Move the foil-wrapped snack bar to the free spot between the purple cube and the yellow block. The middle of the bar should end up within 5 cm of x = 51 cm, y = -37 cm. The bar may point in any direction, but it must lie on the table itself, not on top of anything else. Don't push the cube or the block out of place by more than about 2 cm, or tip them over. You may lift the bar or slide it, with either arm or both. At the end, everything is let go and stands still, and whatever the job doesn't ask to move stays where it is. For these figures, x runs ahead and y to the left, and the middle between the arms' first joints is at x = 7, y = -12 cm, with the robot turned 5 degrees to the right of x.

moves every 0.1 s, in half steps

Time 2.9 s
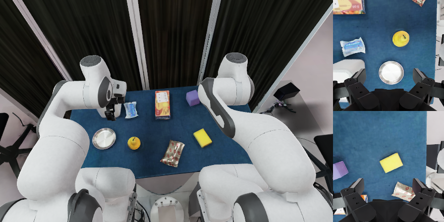C558 R559699373501600499502499400085e563616255 L437699371501600501503501400085e438616252

R485514490500502498500
R470528478500506498500
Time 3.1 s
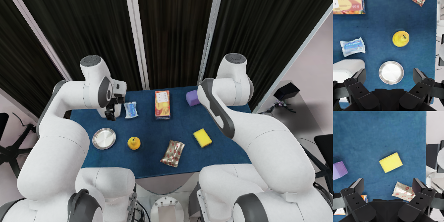C558 R557701372501600499501499400085e563616255 L437699371501600501503501400085e438616252

R456544467500508498500
R456546465500508496500
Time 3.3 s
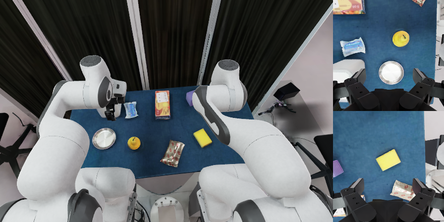C558 R553705369502600498498499400085e563617252 L437699371501600501503501400085e438616252

R457544469500508496500
R453544468500508496500
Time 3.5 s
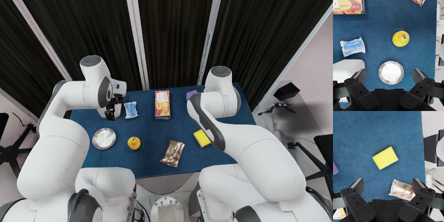C558 R548710365504600498496498400085e563618251 L437699371501600501503501400085e438616252

R453546468500508498500
R457546467500508498500
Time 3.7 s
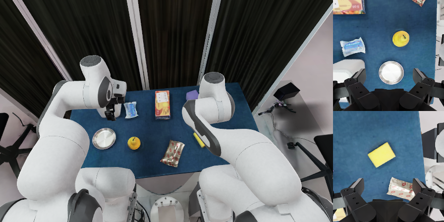C558 R544715362505600498493498400085e563619250 L437699371501600501503501400085e438616252

R457546469500508498500
R457546469500508496500
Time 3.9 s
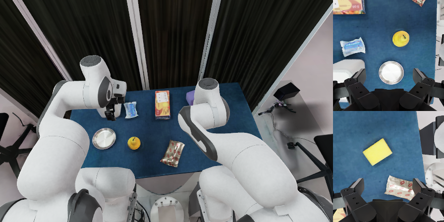C558 R539719359505600498490498401085e563619249 L437699371501600501503501400085e438616252

R455544469500508496500
R455548469500508496500
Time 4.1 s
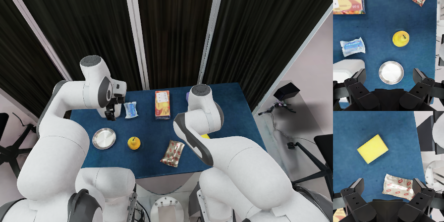C558 R536723356507600498488499401085e564619249 L437699371501600501503501400085e438616252

R457550471500508498500
R457550471500508498500
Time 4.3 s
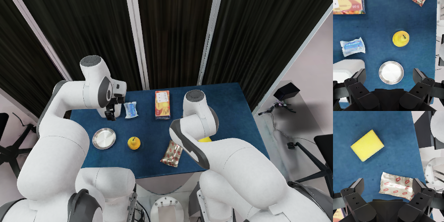C558 R531729352508600497484499401085e564618251 L437699371501600501503501400085e438616252

R457552471500508496500
R459552471500508496500
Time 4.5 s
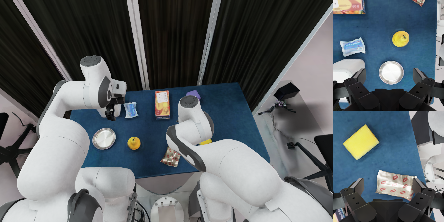C558 R526734349509600497481499402085e563617253 L437699371501600501503501400085e438616252

R459554473500508496500
R463554476500510498500
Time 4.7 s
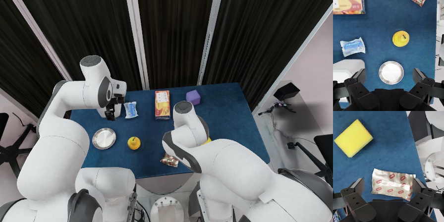C558 R523739346510599497478499402085e562615257 L437699371501600501503501400085e438616252

R463556476500510498500
R465558476500508498500
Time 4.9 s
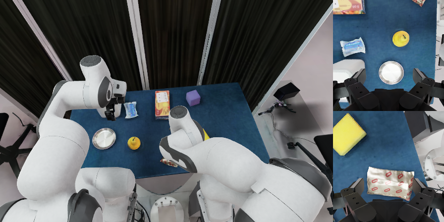C558 R519745344511599497475500403085e559613263 L437699371501600501503501400085e438616252

R470560478500506496500
R476556483498506496500
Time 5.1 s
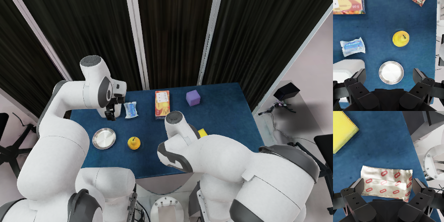C558 R516751341512599496473500404085e556611269 L437699371501600501503501400085e438616252

R481550488498506498500
R485538494500506498500
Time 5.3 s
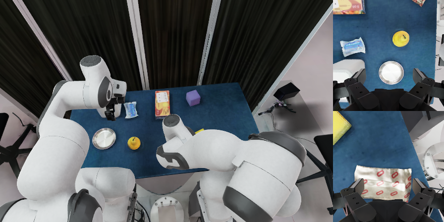C558 R515756340513599495471499404085e553609276 L437699371501600501503501400085e438616252

R490522497e477498528
R494520497
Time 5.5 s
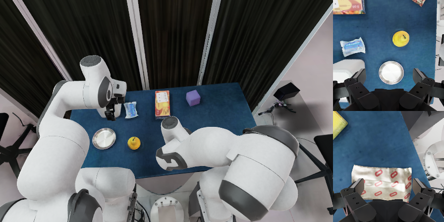C558 R514758340513599496470500405085e551609279 L437699371501600501503501400085e438616252

R496520500
R496524498
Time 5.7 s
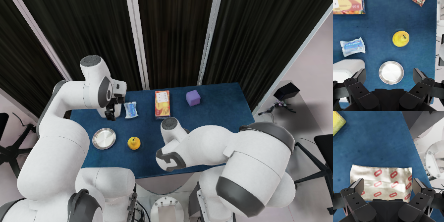C558 R513760340513599496470500405085e549609282 L437699371501600501503501400085e438616252

R498518500
R498514500
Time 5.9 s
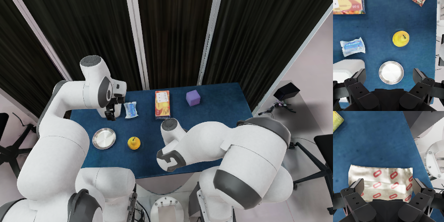C558 R513761340513599496470500405085e548609285 L437699371501600501503501400085e438616252

R496514498
R496516498
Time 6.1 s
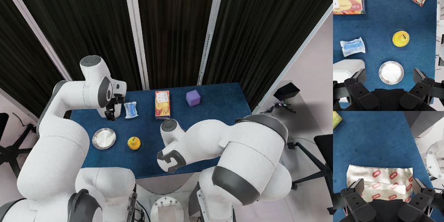C558 R513763339513599496470500405085e548609287 L437699371501600501503501400085e438616252

R498514500
R498508502
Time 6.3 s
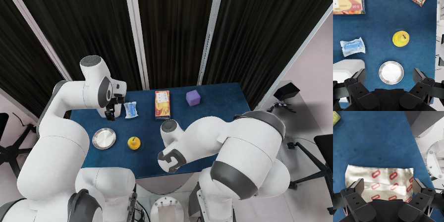C558 R513764339513599496470500405085e547609289 L437699371501600501503501400085e438616252

hold
hold
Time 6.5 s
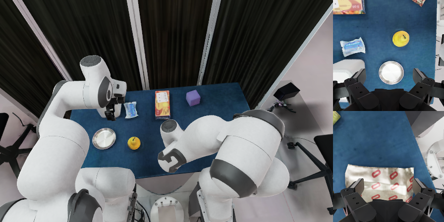C558 R513764339513599496470500405085e547609290 L437699371501600501503501400085e438616252

hold
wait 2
R502514498
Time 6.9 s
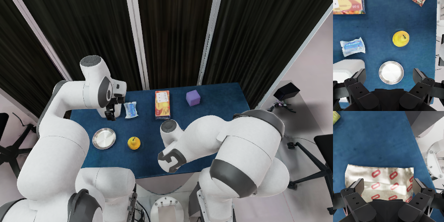C558 R513764339514599496470500405085e547609291 L437699371501600501503501400085e438616252

R504524498
R502526500
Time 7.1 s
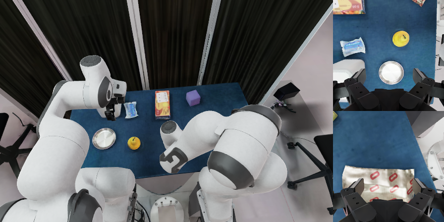C558 R513766339514599496470500405085e546609294 L437699371501600501503501400085e438616252

R502520502
R500514502
